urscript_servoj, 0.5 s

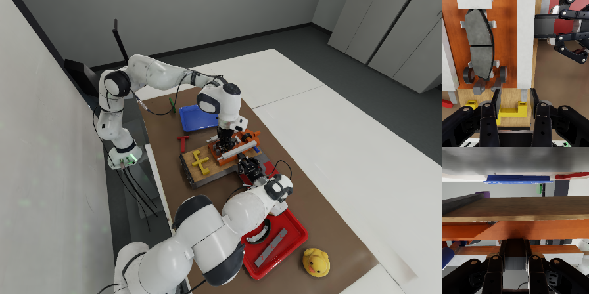R joints -9 38 19 -105 86 100 38, 591 -61 123, -6 100 1, -100 -6 1, 25. L joints -17 24 -35 -81 11 100 -50, 503 -20 210, -9 -1 -100, 4 -100 1, 43. Camera 245 -528 951, 26 55 -79, 90 -43 0
servoj([-0.1568, 0.6567, 0.3296, -1.8286, 1.5081, 1.7505, 0.6670]) # right
rq_move(181) # right
servoj([-0.2957, 0.4259, -0.6111, -1.4069, 0.1893, 1.7433, -0.8700]) # left
rq_move(131) # left

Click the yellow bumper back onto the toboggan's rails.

rq_move(255) # right
servoj([-0.1977, 0.2020, -0.6515, -1.7382, -0.0501, 1.7396, -0.7917]) # left
rq_move(130) # left
